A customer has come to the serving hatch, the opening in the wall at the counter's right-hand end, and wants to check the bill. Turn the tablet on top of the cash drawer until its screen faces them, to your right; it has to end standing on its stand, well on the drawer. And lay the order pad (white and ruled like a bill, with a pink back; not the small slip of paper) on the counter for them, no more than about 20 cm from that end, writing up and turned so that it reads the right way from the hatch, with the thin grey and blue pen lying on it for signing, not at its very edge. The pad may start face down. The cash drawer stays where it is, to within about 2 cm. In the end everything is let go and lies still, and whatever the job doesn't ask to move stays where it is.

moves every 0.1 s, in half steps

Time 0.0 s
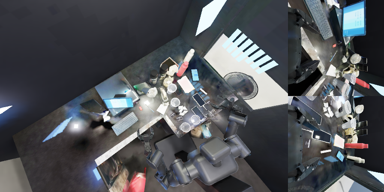C573 R680804332444558559572499569108e695796218 L502804260489557581599502512108e554795151

L488498504502494502500
L476496508504490502500
L458492515510482502500
L442490519512476504500
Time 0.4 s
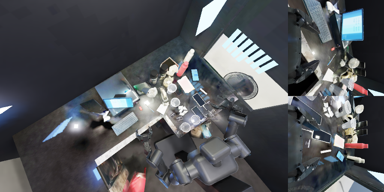C573 R680804332444558559572499569108e695796218 L496803261480553582598504522108e557797154

L434488521514472506500e519514534
L430486523516470506500e517512536
L428488527516468506500
L427488533516468506500
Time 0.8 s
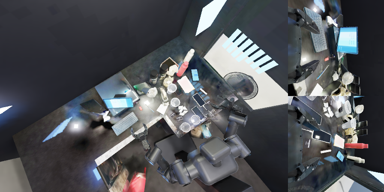C573 R680804332444558559572499569108e695796218 L481801266459543580590506543108e561799163

L433490545516470504500e505512556
L433492549516470504500e495508556
L433494557516470506500
L435494565516470506500
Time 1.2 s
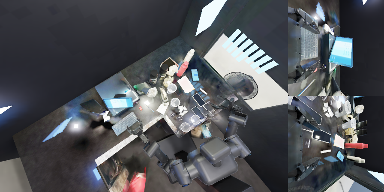C573 R680804332444558559572499569108e695796218 L466799275439532572577504564108e561801175

L445496565514476504500
L449496559512478504500
L463500543510484502500
L479500534506490500500e474498516
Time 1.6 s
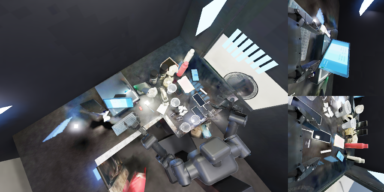C573 R680804332444558559572499569108e695796218 L457798285428525565567500574108e558801184

L490502514e480498500
L496498506
hold
hold
L495500532
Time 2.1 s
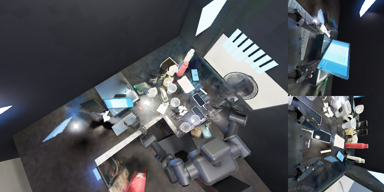C573 R680804332444558559572499569108e695796218 L456798287427525564566500575108e555801185

L493500560500498500500
L497498552
L499498554e460492517
L497504564500498500500e452488523
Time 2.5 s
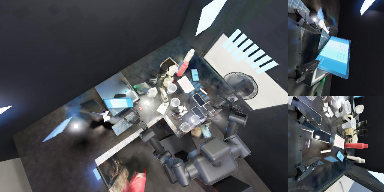C573 R680804332444558559572499569108e695796218 L454799298426525562564500577108e551800191

L497500548
L505498542
L503500542e472490518
L507498552e464486519
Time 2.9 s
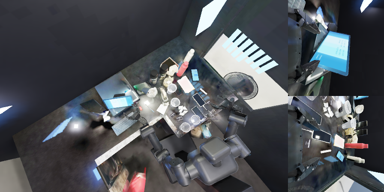C573 R680804332444558559572499569108e695796218 L455799307426525562564500577108e545798196

L507500550
L507500550
L505500550
L505500550e466480525
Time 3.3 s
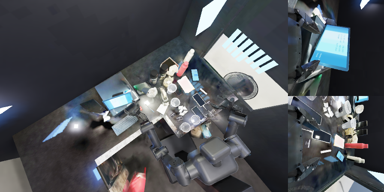C573 R680804332444558559572499569108e695796218 L456799317426525562564500577108e541795202

L503500550e460478521
L495498544
L497498540
L495498532
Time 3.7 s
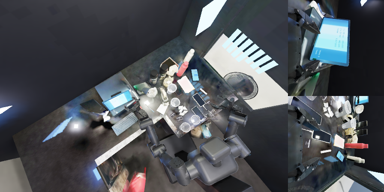C573 R680804332444558559572499569108e695796218 L455799325426525562564500576108e536791207

L500500520e476486506
L500500516e470486500
L496500512
L498500514
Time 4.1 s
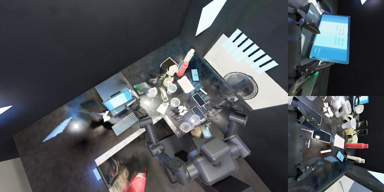C573 R680804332444558559572499569108e695796218 L455799328426525563565500576108e533789208

L498500512
L498498512
L498500514e480488504
L500500514e478486504
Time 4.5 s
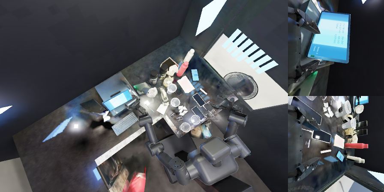C573 R680804332444558559572499569108e695796218 L454799330426525563564499576108e531787210

L496498508
L500498504
hold
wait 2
L510500486
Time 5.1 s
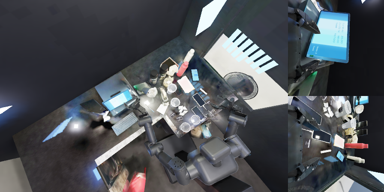C573 R680804332444558559572499569108e695796218 L454798331426525563565500576108e530787209

L520500470
L535502447
L543502431
L519500428504508496500
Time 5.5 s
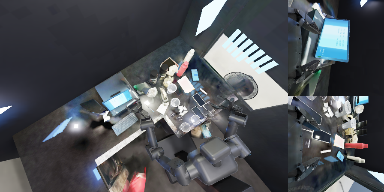C573 R680804332444558559572499569108e695796218 L461798321427525564566499575108e531791199

L489496430506514492500e475506410
L439486433508518488500e453488419
L415482445510526484500
L393476444512524484500
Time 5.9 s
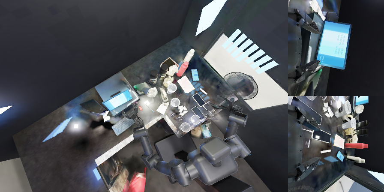C573 R680804332444558559572499569108e695796218 L451795310442526577577486562108e522788184

L387480442512524484500
L391482446512524484500
L387482444510522484500
L401482452510522484500
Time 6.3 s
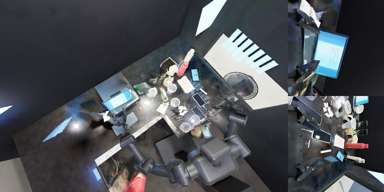C573 R680804332444558559572499569108e695796218 L432792301462525589585472544108e510779179

L409480457510518486500
L434488469506512490500e468462521
L454492479504508494500
L480496492502504496500
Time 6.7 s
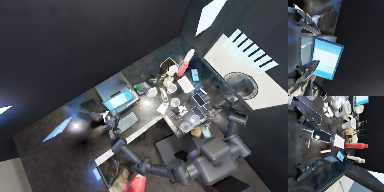C573 R680804332444558559572499569108e695796218 L420789295472523593587464535108e503771182

L490498496
hold
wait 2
L494508530
L485514558
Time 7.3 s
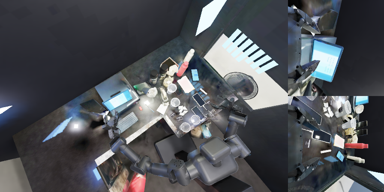C573 R680804332444558559572499569108e695796218 L418791298472524593587465535108e503769186

L493506548
L491506548502498498500
L485512560
L497510550
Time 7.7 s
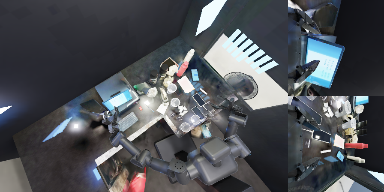C573 R680804332444558559572499569108e695796218 L416793308471523593586464536108e502766198

L497502540502500500495
L495508540502498500495
L524506520502500498483
L542498487500500498485
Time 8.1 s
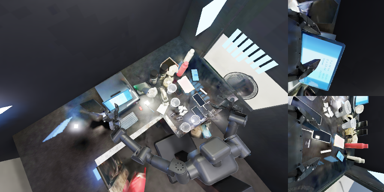C573 R680804332444558559572499569108e695796218 L418793313470523593586463537099e503765202

L551502463498502502475
L555504463500502502482
L557508467500502500476
L559508469500502500484
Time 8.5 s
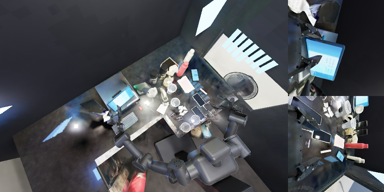C573 R680804332444558559572499569108e695796218 L428793306470523593586464536073e507775188

L558508477500502500479e533542457
L558510485500500500485e537540467
L558508493500500500481
L558508499500502500487
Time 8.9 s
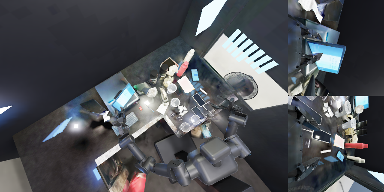C573 R680804332444558559572499569108e695796218 L439795303470523593586465536051e513782181

L554508507500502498484
L550508513500500498489
L546506519502500500486
L542506523502502500491
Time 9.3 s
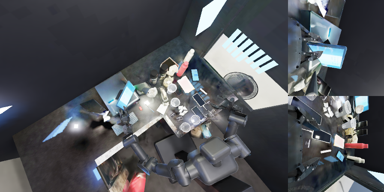C573 R680804332444558559572499569108e695796218 L447796306470523593586464536036e517785180

L538506527500502500487
L536504529500500500491
L535504535500500498487
L533504539500502498489
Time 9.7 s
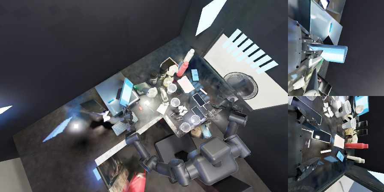C573 R680804332444558559572499569108e695796218 L454796312470523593586464536025e520787183

L529504542500502500486
L525506544500500500489e517508538
L521506546500500500488e517508542
L519506544500500498490
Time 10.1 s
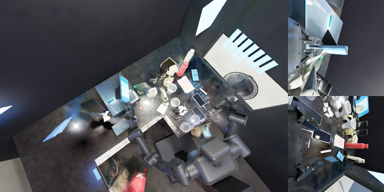C573 R680804332444558559572499569108e695796218 L459797321471522593586465536015e522788190

L513506532500500498493
L508506526500498498493
L506504522500496500494
L506504520500496500495
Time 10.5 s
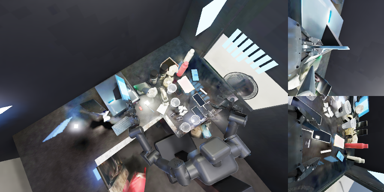C573 R680804332444558559572499569108e695796218 L460797326470522593586464537010e523788194

L504504512
L502504510498494498500
L502504512498492498500
L504504512500494500500
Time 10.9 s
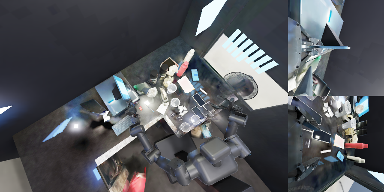C573 R680804332444558559572499569108e695796218 L460797328466523591584464540009e525788197

L504504512500494500491
L504504512500494498491
L506504512500494498491
L504504508500496498537
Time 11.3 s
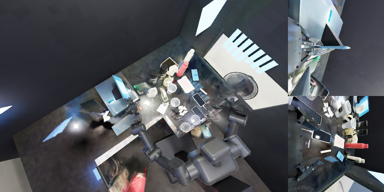C573 R680804332444558559572499569108e695796218 L461797330462523590583464544011e526789199

L502504504500498498537
L502502500500500500532
L502502500500500500514
hold
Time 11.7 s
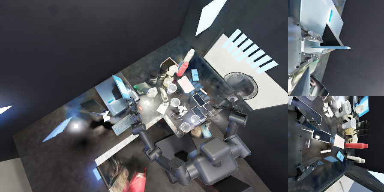C573 R680804332444558559572499569108e695796219 L461797330462523589582464544045e527789199

hold
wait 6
R484502514498502498500 L504498488
R466504525496504496500 L510494476
R433502549492504492500 L517490456
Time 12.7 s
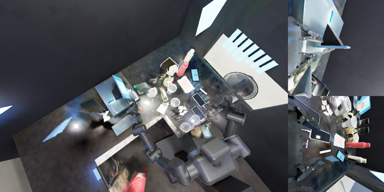C573 R676805336447561559574500567108e695796223 L463797327462523590582464544045e528791196

R413504565488506488500e517488594 L519486442
R393504576488504486500e504482622 L525482432500502500500
R391508578488504484500 L529478430500504500500
R389514580486506484500 L531470432500508502500
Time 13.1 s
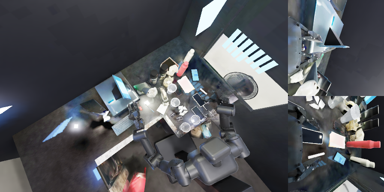C573 R658809350458572555578498562108e693792245 L469793315464523591583463542045e530793184

R393518582486508484500 L535468437500512502500
R399526580486508484500 L533468445500514502500
R401534576484508484500 L529470450498514502500
R397544570480508484500 L519476464498510502500
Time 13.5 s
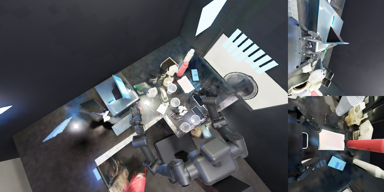C573 R640817365472583549583495556108e673786266 L476787305473523593587464534045e529793174

R405544572482510484500 L512482476500506502500
R417536565484510486500 L508492488
R421532555484508488500 L502496494
R443520541490506492500 L498498498
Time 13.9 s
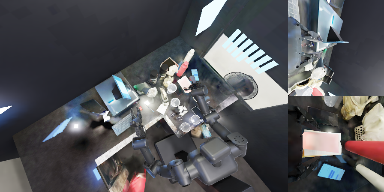C573 R626826378485590541585491551108e651774278 L477785303474523594587464532045e529793172

R458510527492504496500
R482504514
R488496504
R496498500
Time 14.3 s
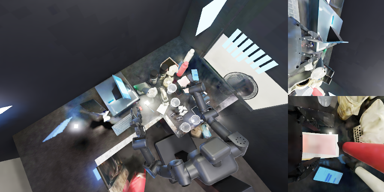C573 R623827380487591539586491550108e644767282 L477785303474523594588464532045e529792172

hold
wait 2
R498518504498500498500
R498534508494502496500
R496530508492502498500
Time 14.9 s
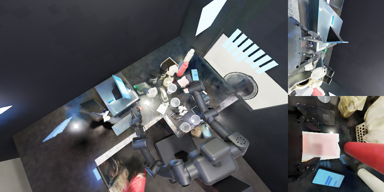C573 R622832381489592537586490550108e643764283 L477785303475523594588464532045e529792172

R498516510
R498514510
R498510504
R504502506
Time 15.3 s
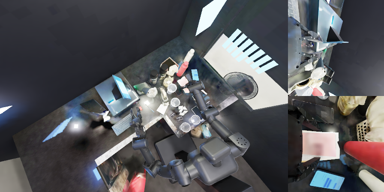C573 R622834382489593536586491550108e643761285 L477785303475523594588464532045e529792172

R510502506
R514502506
R516502506
R514502506e518492510
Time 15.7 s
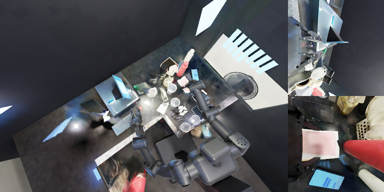C573 R623834383488593536586492550109e644760285 L477785303475523594588464532045e529792172

R516502506e520492512
R522500506
R518502504
R512502502
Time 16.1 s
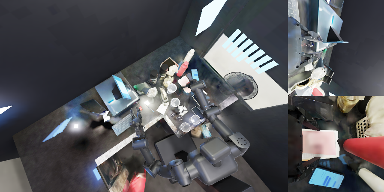C573 R625834384488593536586491550109e646760286 L477785303475523594588464532045e529792172

R508502500
R508502500
R508502500
R508502500
R508502500
R508502500
R506502500
R504502500
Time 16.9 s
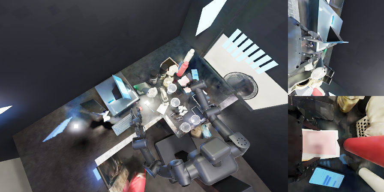C573 R625834384489593536586491550109e646760287 L477785303475523594588464532045e529792172

R504502500
R504502500
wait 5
R502502500498496502500
R500504502496492504500
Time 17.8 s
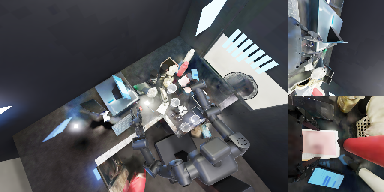C573 R625834385487593535585493552109e647759287 L477785303475523594588464532045e529792172

R500504502494494506500
R502502500494498506500
R502502500496500506500
R498502500496500508500
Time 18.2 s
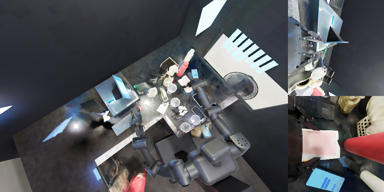C573 R626835385483593531585498553109e648756289 L477785303475523594588464532045e529792172

R498500500498500506500
hold
R494498500
R494498500
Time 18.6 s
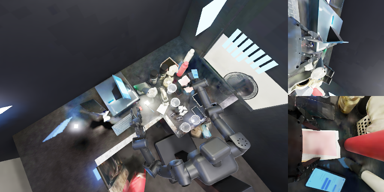C573 R626835385481593531585500553109e649756289 L477785303475523594588464532045e529792172

R494498500e506494504
R494498500e506494504
hold
R496498502
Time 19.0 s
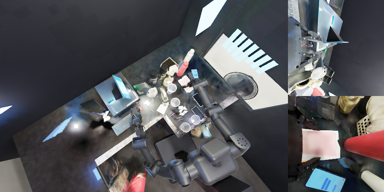C573 R626835385481593531585500553109e650756289 L477785303475523594588464532045e529792172

R496498502
R496498500
R496498500
R496498500
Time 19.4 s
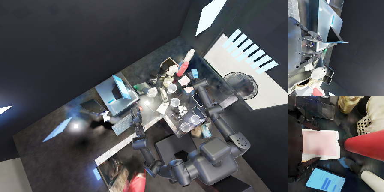C573 R626835385481593531585500553109e650756290 L477785303475523594588464532045e529792172

R496498500
R496498500
R494496500500498500492
R494496500500498500492
R496496500500500500482
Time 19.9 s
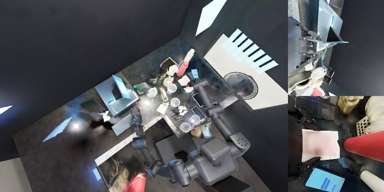C573 R626835385481593531585500553104e650756290 L477785303475523594588464532045e529792172

R498500500500500500485
R498502498500500500486
R498504496498500500489
R498496496498500500489
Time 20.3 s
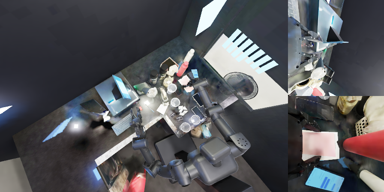C573 R626834385481593531585500553100e650755290 L477785303475523594588464532045e529792172

R498488496500500500489e512502502
R502460490e524514498
R510434492
R500450498
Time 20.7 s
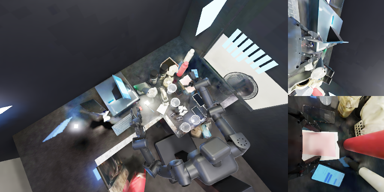C573 R627827383482593530585500552100e654758290 L477785303475523594588464532045e529792172

R494480502
R494498500
R494496502
R492494502
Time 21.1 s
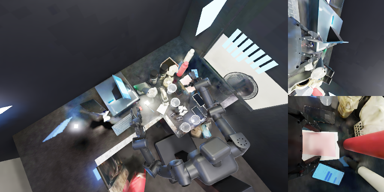C573 R627826382482594530585499552100e655758290 L477785303475523594588464532045e529792172

R492492504
R492492504
R492492502
R492492504
R492494504
R492494502
